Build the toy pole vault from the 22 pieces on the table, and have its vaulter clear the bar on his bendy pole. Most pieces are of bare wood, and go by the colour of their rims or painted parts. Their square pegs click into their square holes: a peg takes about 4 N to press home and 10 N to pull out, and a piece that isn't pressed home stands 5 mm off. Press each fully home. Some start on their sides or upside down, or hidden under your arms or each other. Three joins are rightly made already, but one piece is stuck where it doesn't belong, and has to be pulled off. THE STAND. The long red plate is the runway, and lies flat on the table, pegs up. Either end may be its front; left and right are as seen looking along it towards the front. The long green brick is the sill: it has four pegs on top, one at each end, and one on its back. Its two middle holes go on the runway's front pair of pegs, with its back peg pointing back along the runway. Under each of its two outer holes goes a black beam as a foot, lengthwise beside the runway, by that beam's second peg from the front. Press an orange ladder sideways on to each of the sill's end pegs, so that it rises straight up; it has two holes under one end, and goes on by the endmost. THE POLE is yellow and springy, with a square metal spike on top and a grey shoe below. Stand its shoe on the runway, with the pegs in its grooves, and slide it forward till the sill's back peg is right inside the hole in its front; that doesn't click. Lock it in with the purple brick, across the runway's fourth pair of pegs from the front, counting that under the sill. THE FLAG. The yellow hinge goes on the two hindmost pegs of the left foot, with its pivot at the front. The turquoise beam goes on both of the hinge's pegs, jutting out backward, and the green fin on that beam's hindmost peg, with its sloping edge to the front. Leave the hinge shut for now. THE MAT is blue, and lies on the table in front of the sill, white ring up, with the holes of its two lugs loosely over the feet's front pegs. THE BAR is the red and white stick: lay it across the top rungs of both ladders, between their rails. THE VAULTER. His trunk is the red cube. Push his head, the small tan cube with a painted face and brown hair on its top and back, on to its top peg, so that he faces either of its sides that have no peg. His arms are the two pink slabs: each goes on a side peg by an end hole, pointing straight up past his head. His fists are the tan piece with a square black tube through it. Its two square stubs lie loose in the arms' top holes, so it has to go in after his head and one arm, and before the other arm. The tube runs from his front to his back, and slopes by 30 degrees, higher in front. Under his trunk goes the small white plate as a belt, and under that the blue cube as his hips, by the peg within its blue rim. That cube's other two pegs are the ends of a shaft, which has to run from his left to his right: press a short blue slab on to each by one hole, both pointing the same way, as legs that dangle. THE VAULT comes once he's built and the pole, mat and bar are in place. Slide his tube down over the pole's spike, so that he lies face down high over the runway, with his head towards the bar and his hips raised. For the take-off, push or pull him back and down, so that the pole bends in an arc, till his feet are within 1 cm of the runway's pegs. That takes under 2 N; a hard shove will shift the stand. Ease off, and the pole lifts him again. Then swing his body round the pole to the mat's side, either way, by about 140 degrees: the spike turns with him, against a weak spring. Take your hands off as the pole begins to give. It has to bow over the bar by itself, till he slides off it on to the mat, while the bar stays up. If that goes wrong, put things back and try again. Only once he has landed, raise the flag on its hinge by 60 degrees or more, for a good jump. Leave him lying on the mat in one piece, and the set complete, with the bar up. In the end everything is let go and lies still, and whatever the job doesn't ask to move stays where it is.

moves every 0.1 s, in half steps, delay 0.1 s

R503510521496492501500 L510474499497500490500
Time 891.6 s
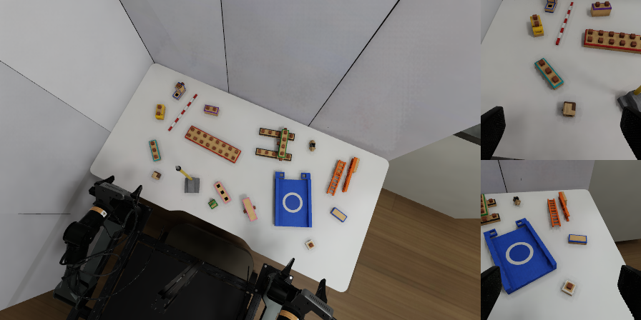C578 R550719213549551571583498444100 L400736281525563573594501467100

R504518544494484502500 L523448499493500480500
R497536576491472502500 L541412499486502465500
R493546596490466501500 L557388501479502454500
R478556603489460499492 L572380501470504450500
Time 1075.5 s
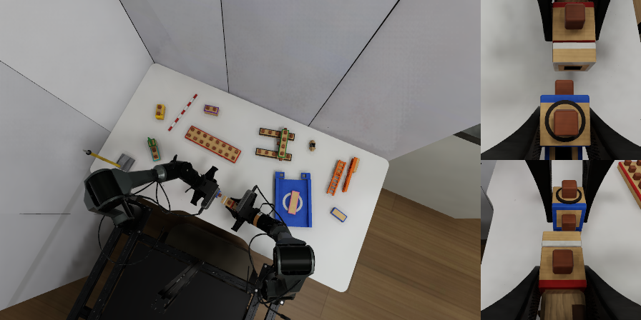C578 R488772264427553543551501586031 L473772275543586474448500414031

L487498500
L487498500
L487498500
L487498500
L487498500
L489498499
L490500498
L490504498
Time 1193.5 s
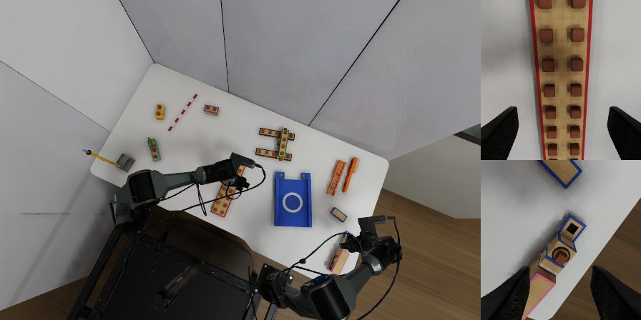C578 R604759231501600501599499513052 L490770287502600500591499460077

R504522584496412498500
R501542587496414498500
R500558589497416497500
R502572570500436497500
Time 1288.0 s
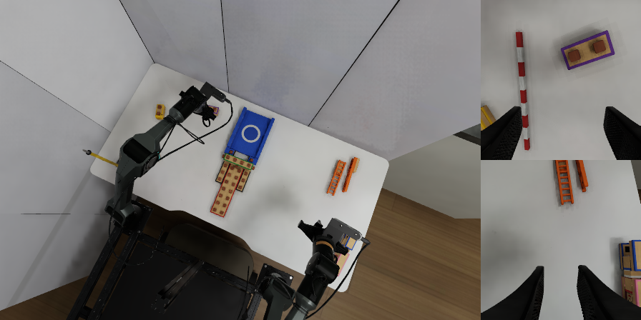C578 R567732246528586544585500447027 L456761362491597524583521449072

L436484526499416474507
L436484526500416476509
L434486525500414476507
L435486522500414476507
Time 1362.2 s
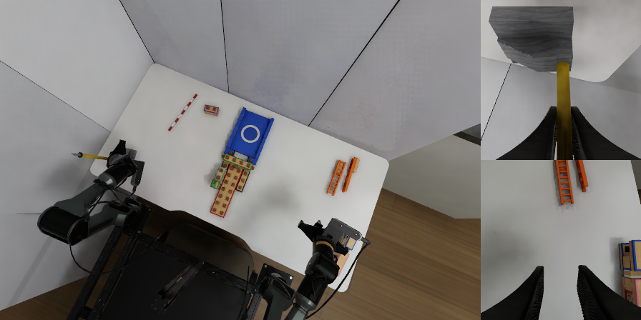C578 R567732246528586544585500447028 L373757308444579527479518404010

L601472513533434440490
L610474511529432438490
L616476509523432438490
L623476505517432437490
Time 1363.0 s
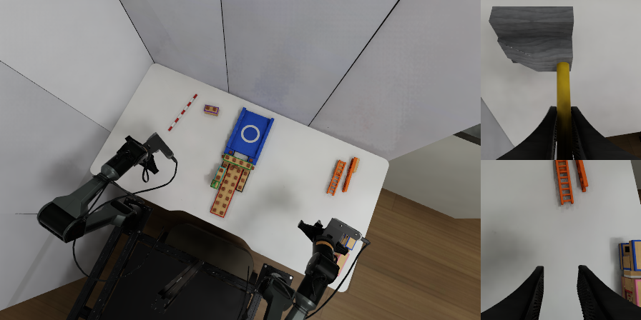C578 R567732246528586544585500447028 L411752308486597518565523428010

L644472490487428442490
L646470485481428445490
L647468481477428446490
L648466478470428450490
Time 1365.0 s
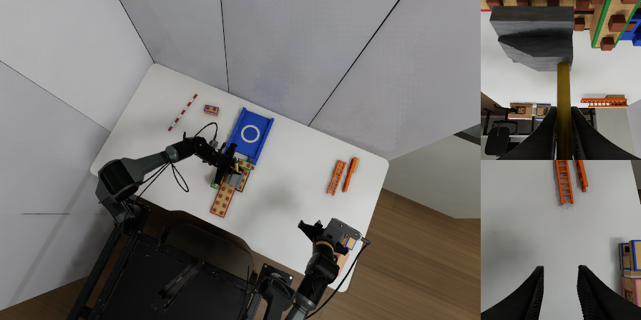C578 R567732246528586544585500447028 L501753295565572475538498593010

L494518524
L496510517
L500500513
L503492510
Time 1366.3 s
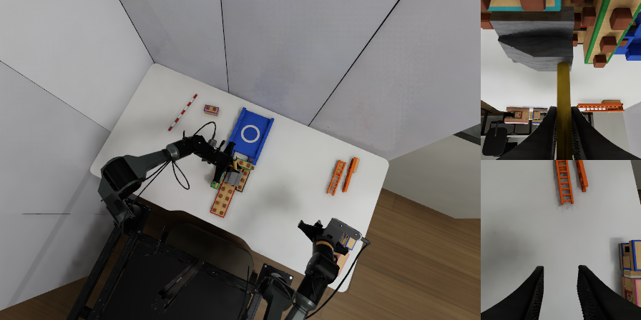C578 R567732246528586544585500447028 L500757298565572476537498593010

L501492504
L503492503
L503492503
L503492503
L501492502
L501492502
L503494503
L503492503
L501492502
L503492503
L503492503
L503492503
L503492503
L501496504
L500500506499498498490
L498502507
L498506507497500497490
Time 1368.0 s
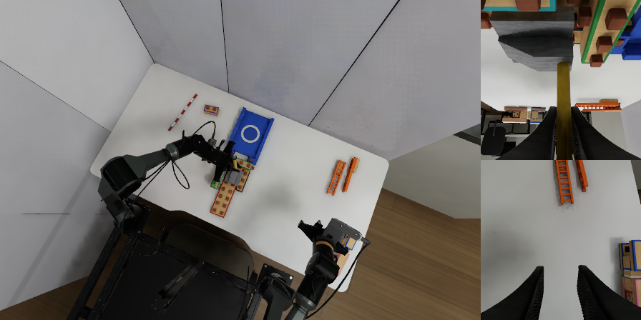C578 R567732246528586544585500447028 L500757299566571477536497593011

L497510505
L497514503
L497512497
L498508494
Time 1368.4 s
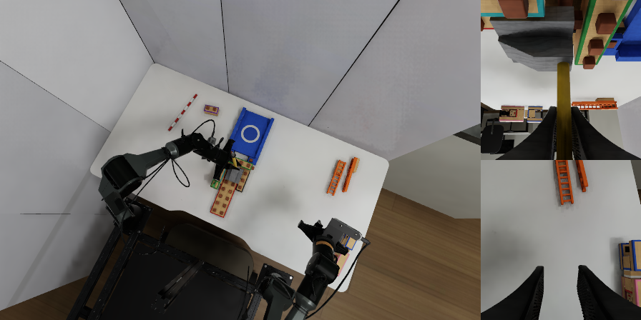C578 R567732246528586544585500447028 L500758301567570477535496594011

L498506494
L498506494
L498506494
L498504494
L498504494
L498504494
L498504494
L498504494
L498502494
L498502494
L498502494
L498502494
L498502494
L498502494
L498502494
L498502494
L498502494
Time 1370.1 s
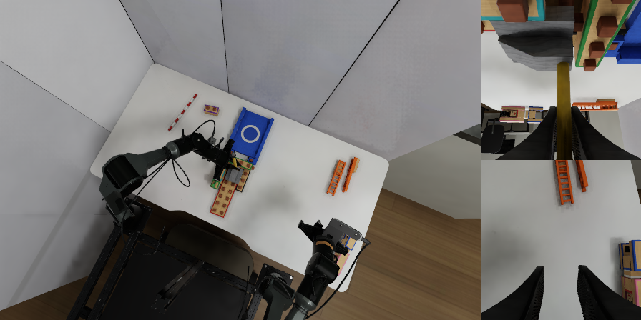C578 R567732246528586544585500447028 L500758301567570477535497593011

L497502497
hold
hold
hold
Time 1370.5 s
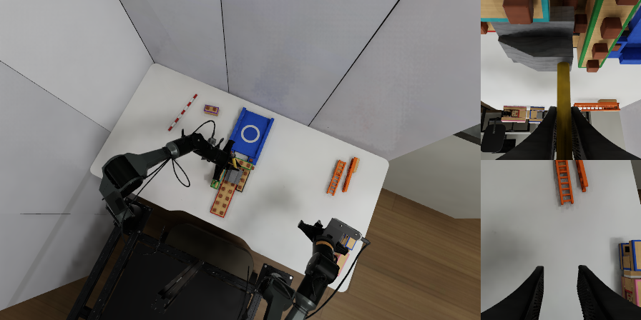C578 R567732246528586544585500447028 L499758300567570476536498593011

hold
hold
L498502501500500503490
L498504501
L497506500
L497506503
L497504503
L497504503
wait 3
L498504501
L498506501
L497508503
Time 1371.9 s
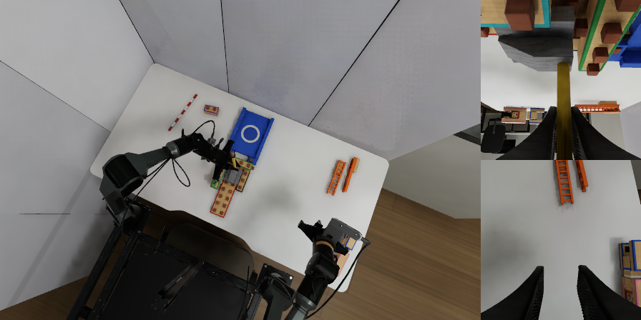C578 R567732246528586544585500447028 L499759300566571476536498593011

L497510503
L497506503
L500504503
hold
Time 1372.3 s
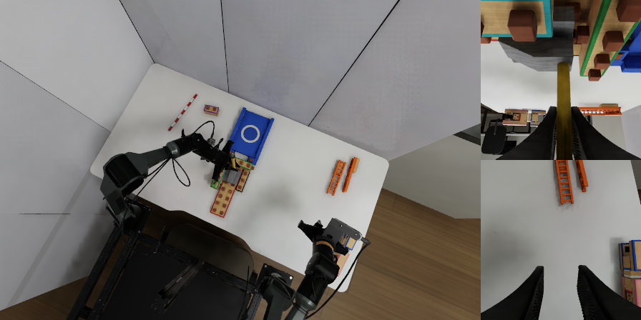C578 R567732246528586544585500447028 L498761300566571475536499593011

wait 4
L504492499
L507486496
L509482495
L512476492
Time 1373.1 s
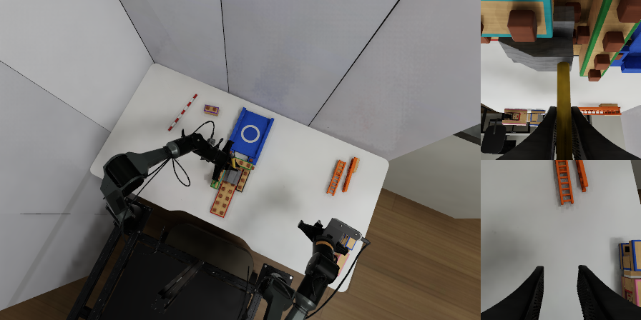C578 R567732246528586544585500447028 L498761300566571475536499593011

L516470491
L518464493505500496490
L515468495506500495490
L511474498505502496490
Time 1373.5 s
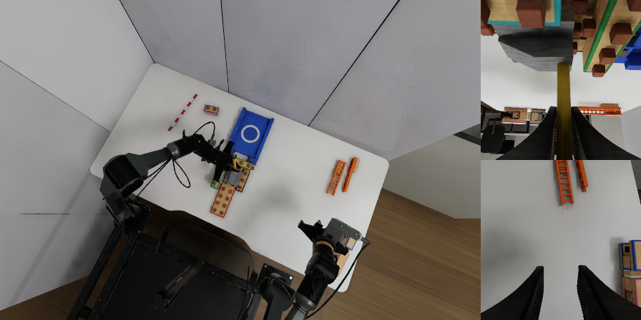C578 R567732246528586544585500447028 L499759299565571475535500594011

L508480501506502498490
L508482501
L508482501
L508482501
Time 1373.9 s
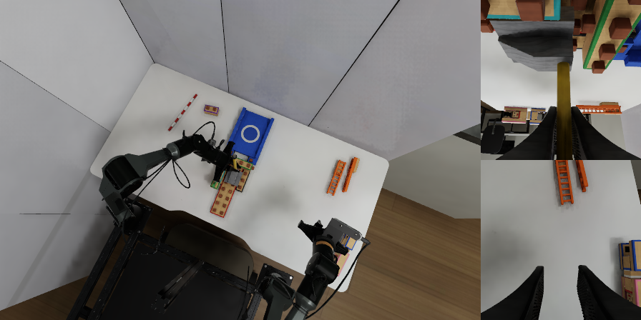C578 R567732246528586544585500447028 L499759299565572476535500594011

L508482501
L508482501
L508482501
L508482501
L507484499
L507486499
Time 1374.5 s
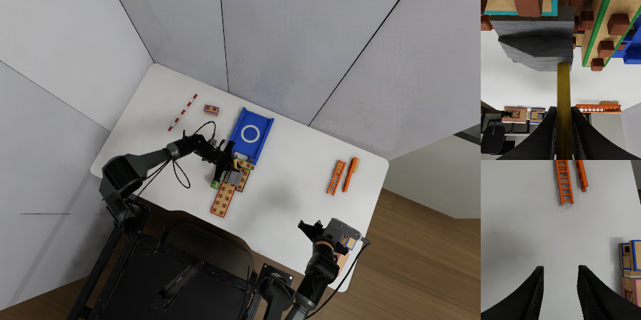C578 R567732246528586544585500447028 L500758299566572476536499593011

L506488500
L506488500
L506488500
L506488500
L506488500
L503490500
L501492502
hold
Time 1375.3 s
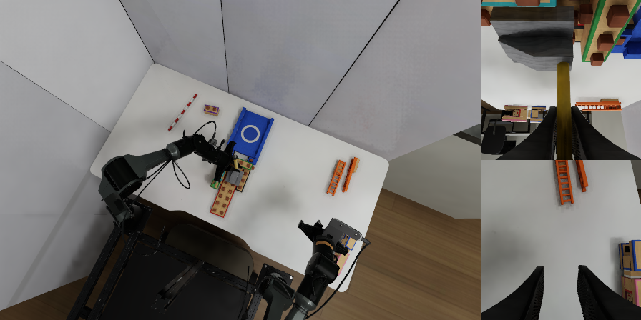C578 R567732246528586544585500447028 L500757299566571476536498593011

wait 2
L500502503
L498506504
L495510504
L495514507
L494518508
L492522507
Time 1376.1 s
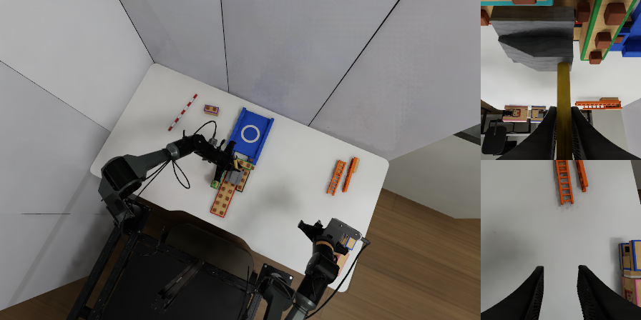C578 R567732246528586544585500447028 L500756299566571477537496593011

L491522505
L491522502495498504490
L492520499495498504490
L492520499495498504490
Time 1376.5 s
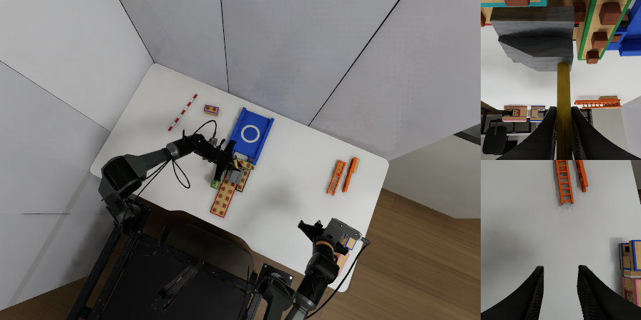C578 R567732246528586544585500447028 L501756300567571477537495593011

L492520499495498504490
L492520499495498504490
L492520499495498504490
L492520499495498504490
L492520499495498504490
L493516501
L496510501
L498504501
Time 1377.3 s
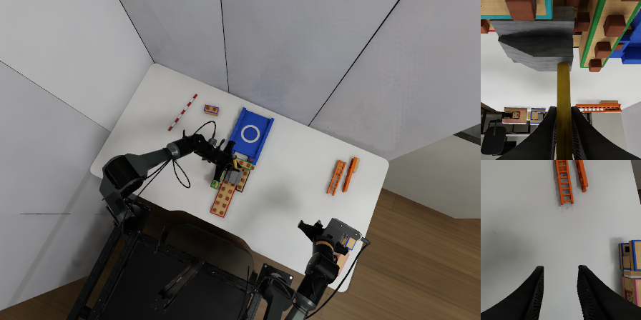C578 R567732246528586544585500447028 L500759300566571476536498593011

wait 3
L497504503
L497504503
L495506504
L496506501
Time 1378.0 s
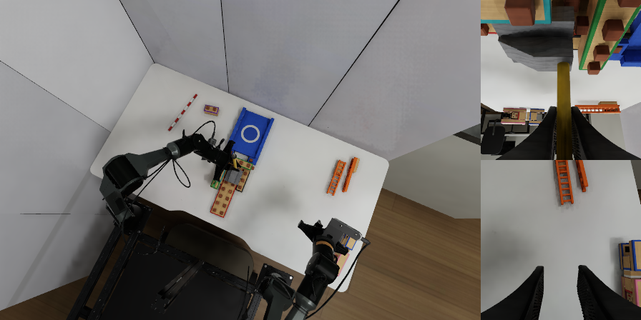C578 R567732246528586544585500447028 L499759300566571476536498593011

L496506501
L497504500
hold
hold
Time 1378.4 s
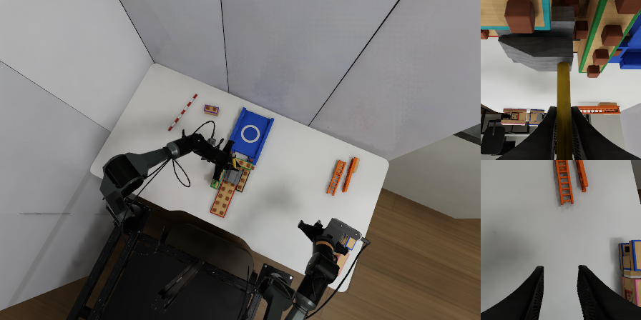C578 R567732246528586544585500447028 L499760300566571476536498593011

hold
L498502501
L497504503499500498490
L497506503
L496506501
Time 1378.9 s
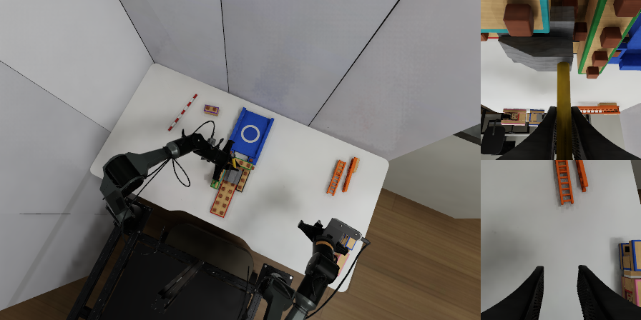C578 R567732246528586544585500447028 L498760301566571476536498593011

hold
hold
hold
hold
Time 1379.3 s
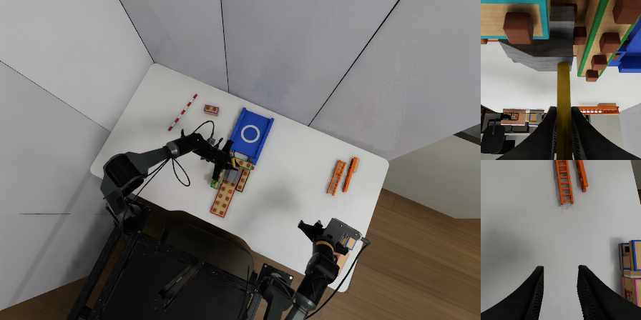C578 R567732246528586544585500447028 L498761301567571476536498593011

hold
L499502498
L499504498
L499508498
L500508500
L500508500
L501508502
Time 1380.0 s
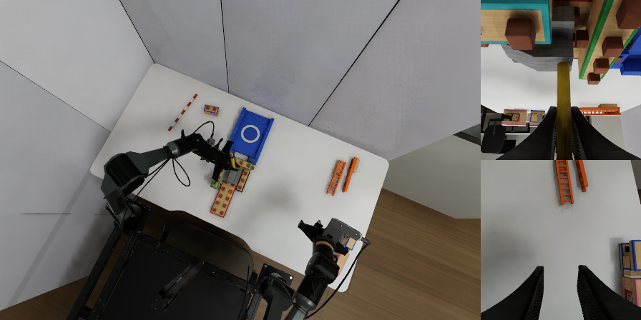C578 R567732246528586544585500447028 L498762301566571476536498593011

L501510502
L501510502
L501510502
L501506502
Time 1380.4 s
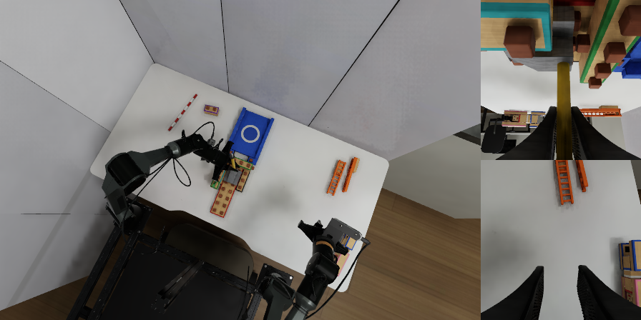C578 R567732246528586544585500447028 L498764300566571475536499593011

hold
hold
hold
hold
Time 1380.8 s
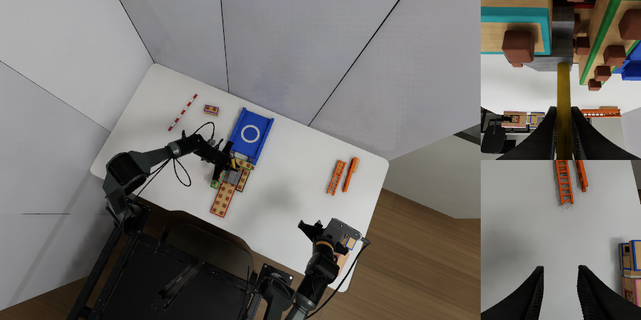C578 R567732246528586544585500447028 L498764301566571476536499593011

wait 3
L501500504
L502500509
L503500510
L506500513
L506500516502502499490
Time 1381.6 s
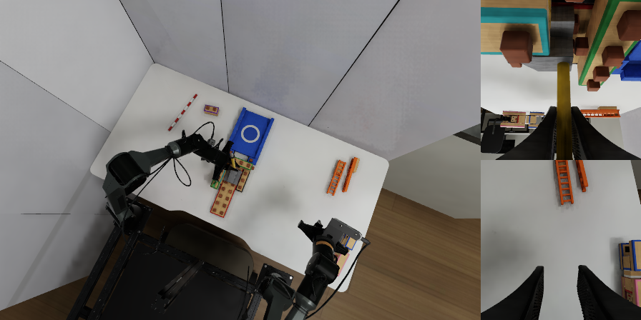C578 R567732246528586544585500447028 L498764301567571476536499593011

L508500519
L508500522
L508502522
L506502519
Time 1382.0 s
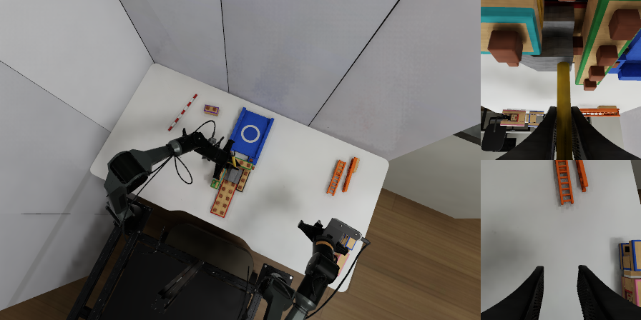C578 R567732246528586544585500447028 L499764302567570474536500593011

L506502516
L505502515
L505502515
L505502515
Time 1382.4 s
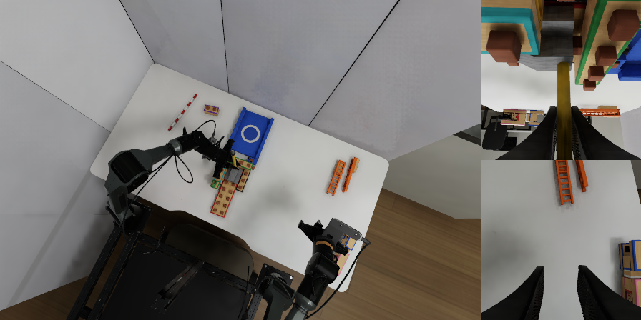C578 R567732246528586544585500447028 L499764302567570474537500593011

L505502515
L505502515
L505502512
L501502510
L501502510
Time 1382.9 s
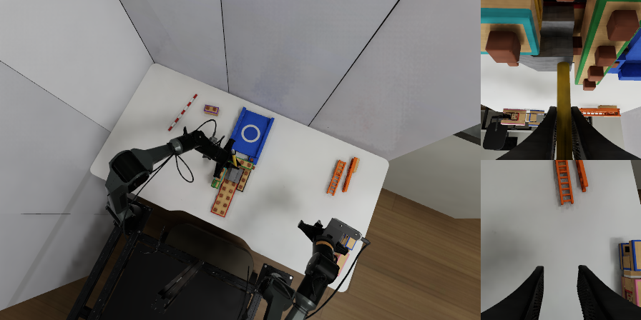C578 R567732246528586544585500447028 L499764303567570473537500593010

L501502510
L502502509
L504500507506498500490
L506502513506498500490
L508502519506498500490
L507502520506498500490
L505502515506498500490
L501502510
L500502506
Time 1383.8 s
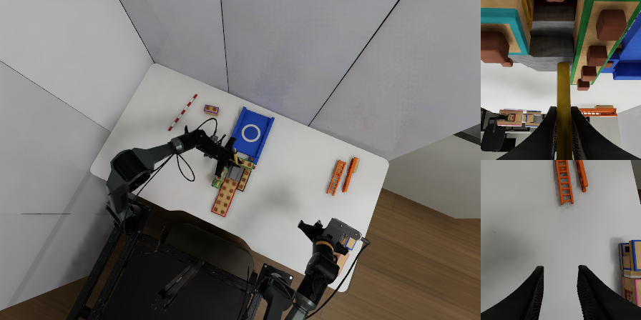C578 R567732246528586544585500447028 L500764305567570475536499593010

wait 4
L498502501
hold
L498500501500500500522
L498500501500500500522
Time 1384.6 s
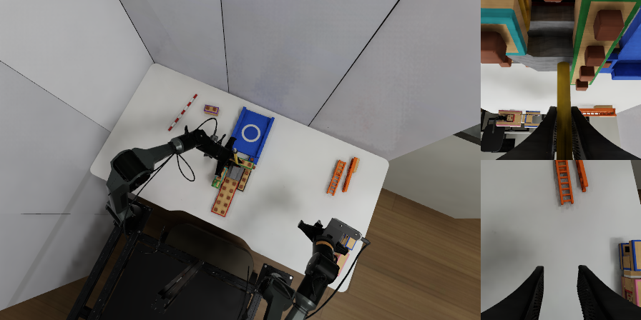C578 R567732246528586544585500447028 L501764305567570475536499593013

L500500500500500500516
L500496494
L501496492
L501494492
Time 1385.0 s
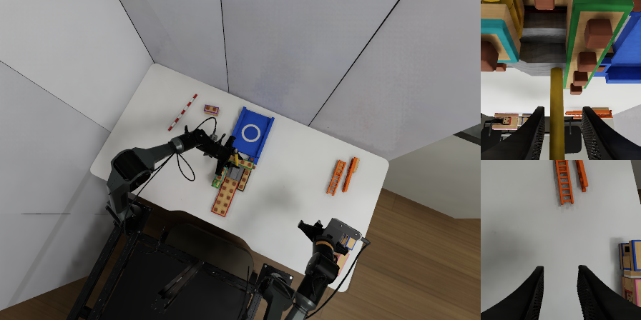C578 R567732246528586544585500447028 L500765307567571478534497594031

L501494492
L501494492
L501496492
L501494492
L501494492
L501496492
L501496492
L501494492
L501494492
L501496492
L501494492
L501494492
L501496492
L501496492
L501494492
L501494492
L499496493
L499494493
L501494492
L501496492
L501496492
L501494492
L501494492
L501494492
L501494492
L501496492
L486482502
L469470510500500500500
L448446516
L432428519
L423430527514518504500
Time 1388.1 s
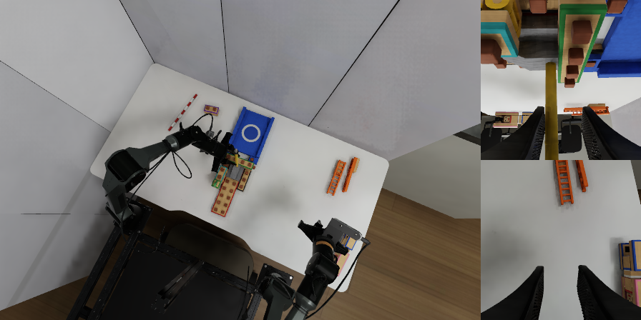C578 R567732246528586544585500447028 L496760310567571479535495594031

L421438537529534509500
L432460550546550513500
L446476563556558516500
L454492572558562519517
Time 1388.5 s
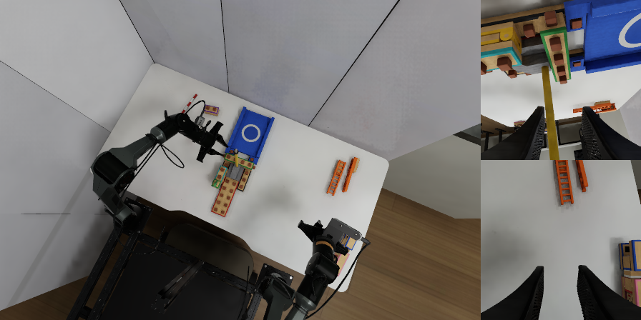C578 R567732246528586544585500447028 L484751318560577480551482584031

L457506576558562524517
L459518581556562528524
L458520589555560530517
L459522596554560532523
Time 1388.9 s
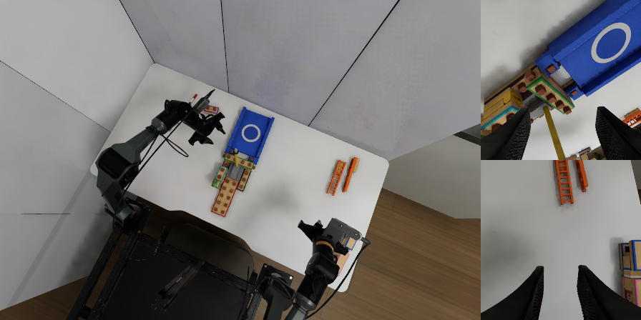C578 R567732246528586544585500447028 L479751331545589490578466552060

L458522602554560535516
L458524607552560539518
L459528612551560541511
L463540616548558543505
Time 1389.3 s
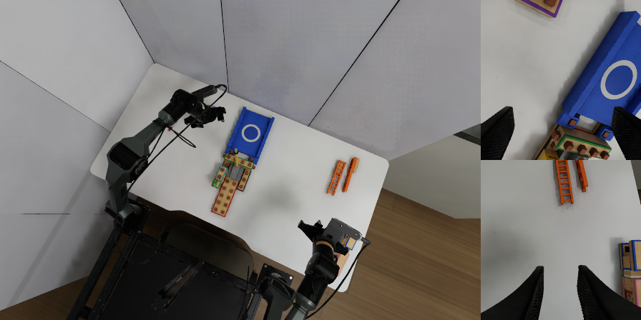C578 R567732246528586544585500447028 L473756347527596507596473512086

L466550619543556544500
L477562596532542534500
L487570574522528523500
L496548541512514511500
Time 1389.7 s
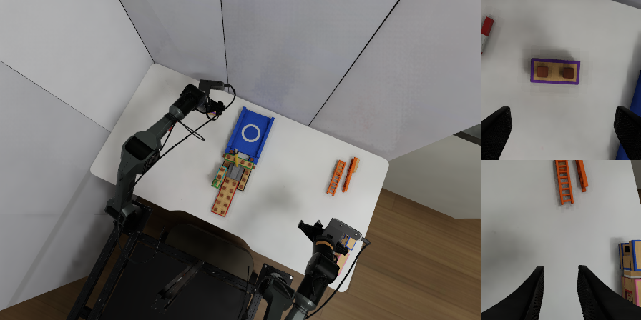C578 R567732246528586544585500447028 L467766364510597522598495479089

L501520523508506503500
L502498511506504500500
L503490510
L502492509
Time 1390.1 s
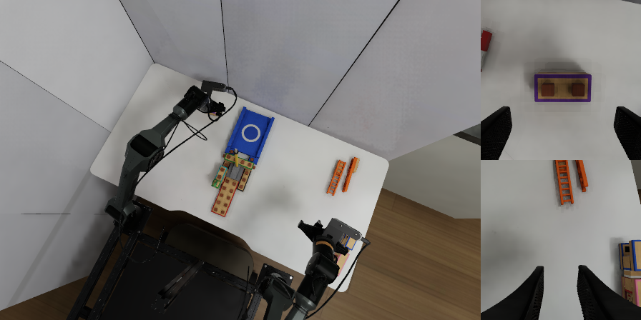C578 R567732246528586544585500447028 L467771367507597524597499475089

L502492506
L502494506
L502494506
L502494506
L502494506
L502494506
L501494504
L501496504
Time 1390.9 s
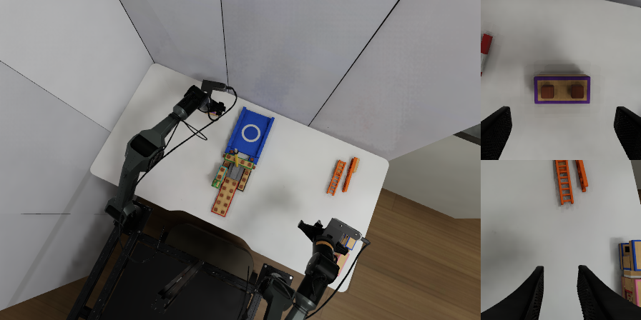C578 R567732246528586544585500447028 L467771367508597525597499475089

L500496503
L501496502
L501496502
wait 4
L501520504
L502544509
L502560511
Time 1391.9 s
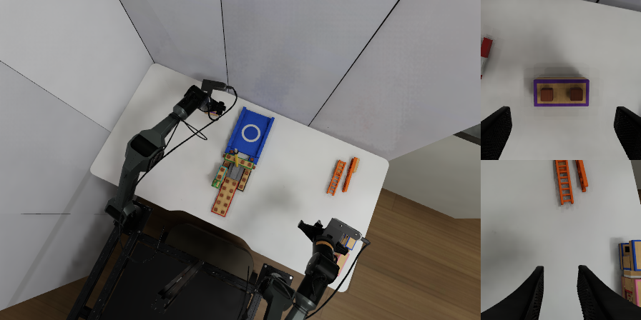C578 R567732246528586544585500447028 L468771368508596526597499474089

L499564508498498501500
L497550505
L495540504
L497536503
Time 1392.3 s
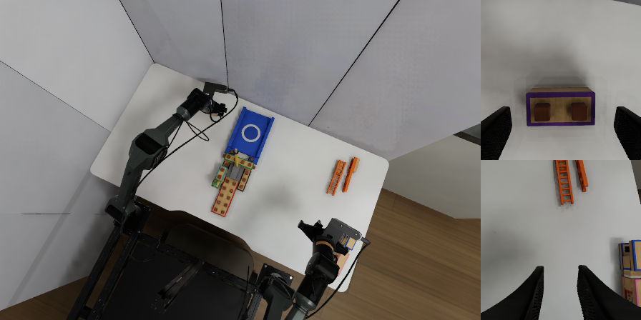C578 R567732246528586544585500447028 L468780370508596526597499474089

L498532504
L498530504
L497520503
L498516504
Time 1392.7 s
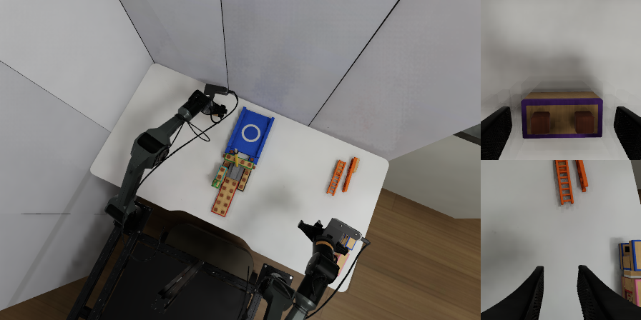C578 R567732246528586544585500447028 L468784370508596525596499474089

L500516506
L500520506
L500520506
L500514503
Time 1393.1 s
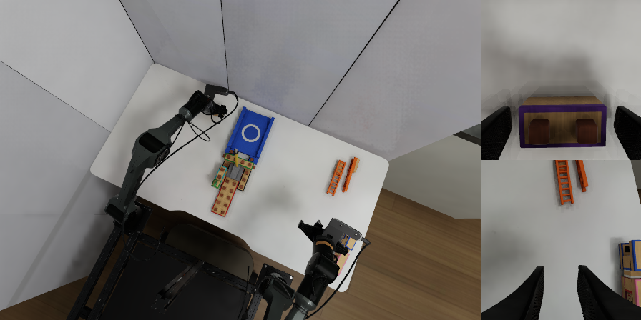C578 R567732246528586544585500447028 L468786371508596525597499474089

L498508501
L498504501500498500460
L498504501499498498460
L498504501499498498460
